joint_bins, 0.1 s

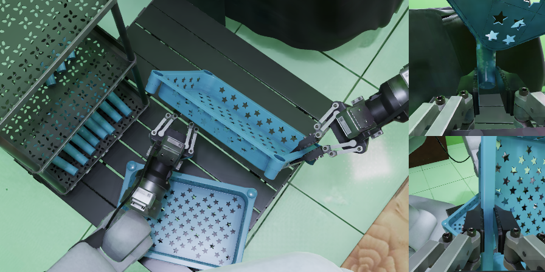R joints 30 10 -92 104 55 23 -68, 266 -155 333, -24 86 -44, 96 28 3, 12. L joints 59 -55 28 -92 -14 -23 -19, 443 -20 181, 81 -58 -5, -58 -80 -13, 18. Camera 102 25 1334, 22 -4 -97, -19 -98 0

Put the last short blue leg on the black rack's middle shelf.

128 128 128 128 128 128 128 0 129 129 128 127 128 129 127 0
